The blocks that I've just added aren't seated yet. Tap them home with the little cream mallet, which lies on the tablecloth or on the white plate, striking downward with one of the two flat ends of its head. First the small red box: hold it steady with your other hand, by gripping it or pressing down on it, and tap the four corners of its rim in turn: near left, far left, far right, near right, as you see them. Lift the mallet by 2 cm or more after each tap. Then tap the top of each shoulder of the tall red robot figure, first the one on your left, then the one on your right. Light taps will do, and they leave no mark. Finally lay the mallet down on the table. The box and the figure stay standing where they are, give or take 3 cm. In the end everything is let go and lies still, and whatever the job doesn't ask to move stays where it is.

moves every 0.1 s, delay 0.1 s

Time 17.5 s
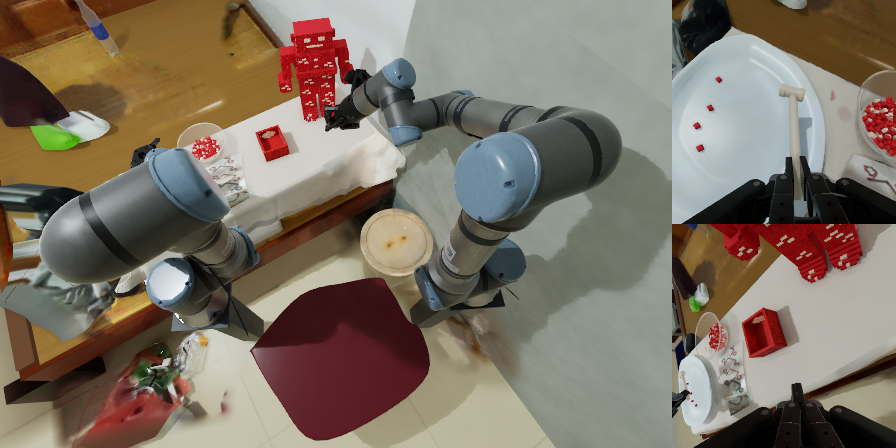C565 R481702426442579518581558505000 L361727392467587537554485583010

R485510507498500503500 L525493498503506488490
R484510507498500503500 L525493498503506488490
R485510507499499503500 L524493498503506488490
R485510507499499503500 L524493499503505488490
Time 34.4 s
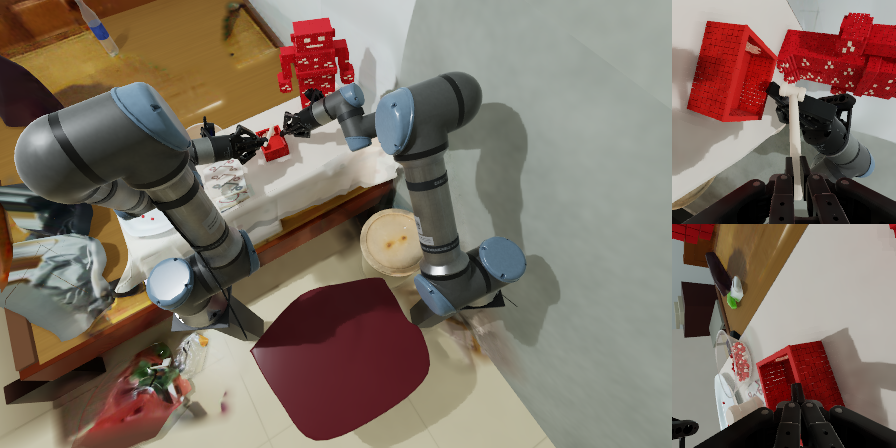C565 R440735447421561505560580497000 L434715423583533545517409537010

R501503499 L509500480
R501503499 L513501484
R501503499 L516502488
R501503499 L519503491
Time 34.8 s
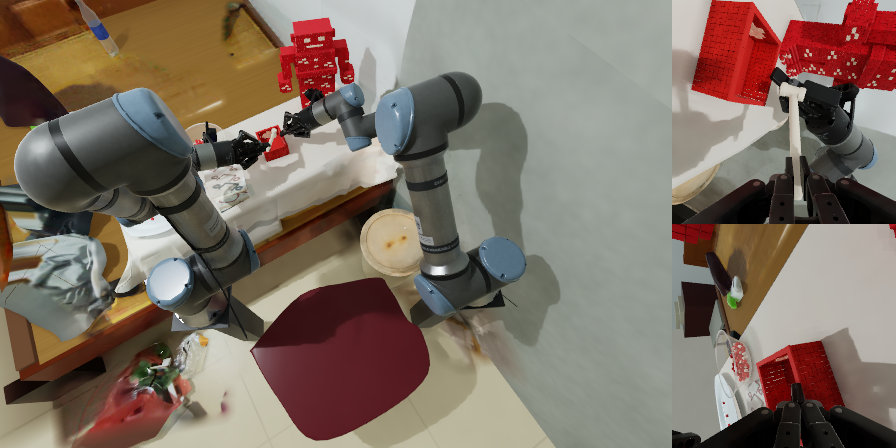C565 R440735447421561505560580497000 L436715418583533545517409537010

R501503499 L522504492
R501503499 L522504493
R501503499 L520508496
R501503499 L518512498
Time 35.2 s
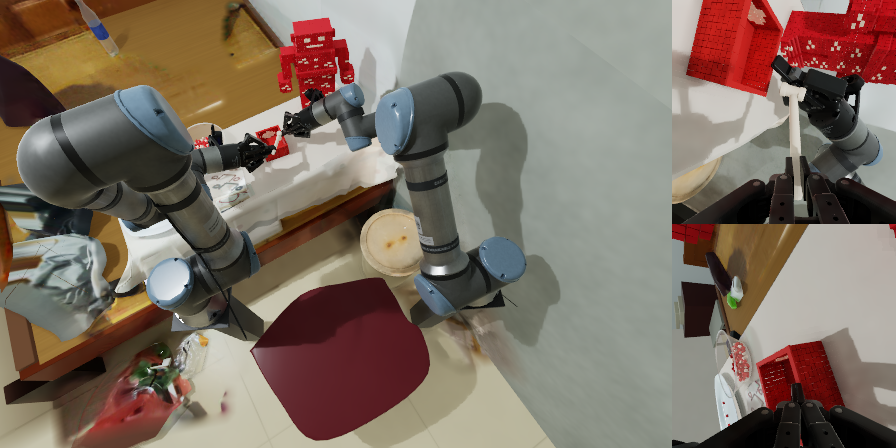C565 R440735447421561505560580497000 L441716417583534545517409537010

R501503499 L514514499
R501503499 L510517500
R501503499 L507520500
R501503499 L504522500
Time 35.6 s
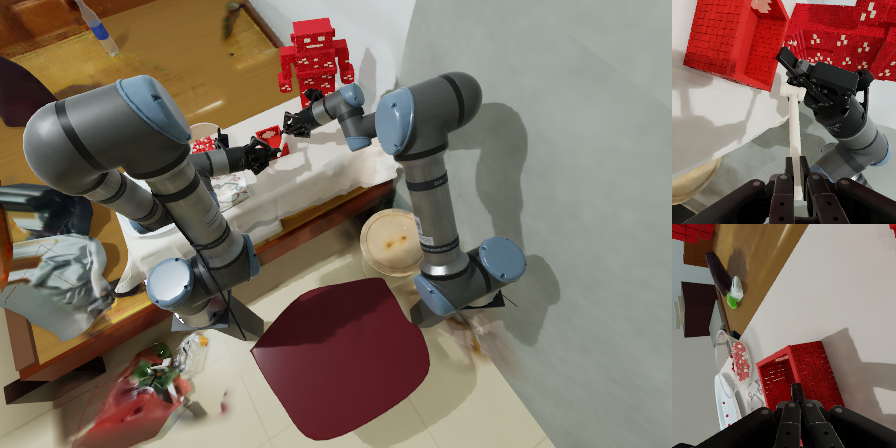C565 R440735447421561505560580497000 L444720417583533545517409537010

R501503499 L502523500
R501503499 L501524500
R501503499 L501518500
R501503499 L498489498
